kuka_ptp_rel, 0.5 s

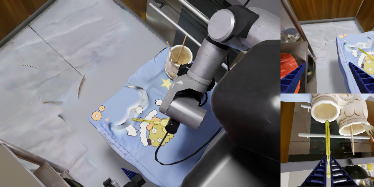R joints -68 -24 107 -92 -47 108 -91, 277 -267 237, 23 -72 -65, 96 28 3, 9. L joints 41 16 -14 -115 10 12 93, 232 223 206, 80 -11 -60, -12 -99 1, 103. Camera 126 197 1347, 20 -21 -96, -73 -69 0

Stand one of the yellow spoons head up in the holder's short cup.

R: PTP_REL {A1 10.02, A2 9.86, A3 0.89, A4 24.66, A5 7.77, A6 -10.62, A7 -6.66}
R: GRIP(0.0)
